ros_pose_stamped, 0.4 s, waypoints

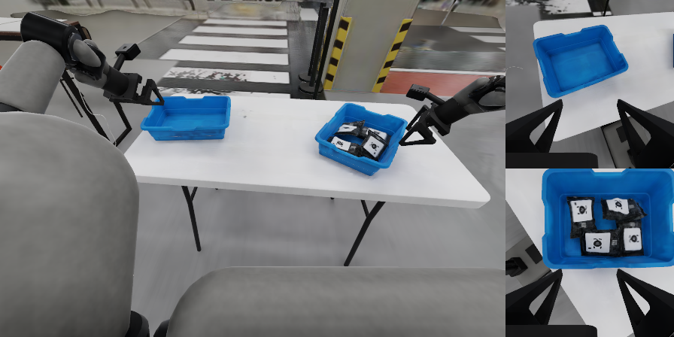R 559 -402 137, 30 36 -88, 78 -62 1, 89. L 618 361 210, 58 -30 -76, -34 -93 11, 89. Base. Camera 63 59 501, 70 0 -72, 0 -100 1
right_pose: {position: {x: 0.5591, y: -0.4018, z: 0.1367}, orientation: {x: -0.874, y: -0.422, z: -0.219, w: 0.102}}
right_gripper: {position: 0.0892}
left_pose: {position: {x: 0.6185, y: 0.3608, z: 0.2100}, orientation: {x: 0.926, y: -0.145, z: 0.330, w: 0.113}}
left_gripper: {position: 0.0891}
base: {forward: 0.0000, left: 0.0000, turn_left: 0.000}

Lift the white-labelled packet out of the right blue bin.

right_pose: {position: {x: 0.5590, y: -0.4017, z: 0.1366}, orientation: {x: -0.874, y: -0.422, z: -0.218, w: 0.102}}
left_pose: {position: {x: 0.6185, y: 0.3608, z: 0.2100}, orientation: {x: 0.926, y: -0.145, z: 0.331, w: 0.113}}
base: {forward: 0.0188, left: -0.0065, turn_left: 0.004}
